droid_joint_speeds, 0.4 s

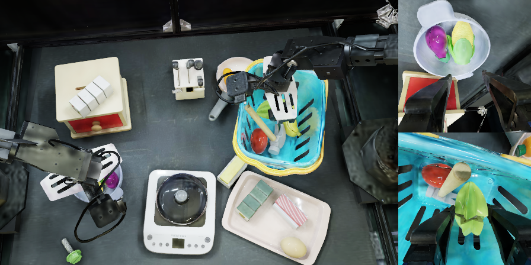R joints -27 -6 37 0 57 -27, 128 -213 89, 1 2 -100, 100 1 1, 42. L joints -9 -1 33 13 74 46, 12 223 96, 25 25 -94, -49 86 10, 45. Camera -264 -16 890, 40 -2 -92, -8 -100 -1

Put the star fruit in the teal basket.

[0.00, 0.08, 0.05, -0.01, -0.12, 0.00, 0.40, 0.00, 0.00, 0.00, 0.00, 0.00, 0.00, 0.25]
